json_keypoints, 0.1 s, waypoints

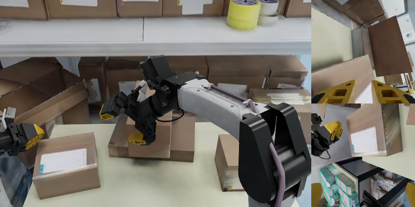R 323 85 237, 13 75 -65, 2 -65 -76, 93. L 393 344 144, 64 -72 -27, -16 -47 87, 15. Camera -248 -24 740, 80 2 -60, 2 -100 0
{"right": {"points": [307.2, -5.3, 314.8, 321.8, 121.9, 280.1, 324.5, 47.9, 194.5]}, "left": {"points": [316.7, 430.5, 176.7, 390.4, 335.8, 159.3, 396.2, 352.5, 128.6]}}

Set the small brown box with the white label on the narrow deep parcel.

{"right": {"points": [301.1, 60.6, 296.9, 313.4, 184.6, 251.1, 333.4, 102.3, 175.0]}, "left": {"points": [283.7, 452.5, 172.3, 369.1, 367.5, 157.8, 366.4, 378.3, 123.4]}}
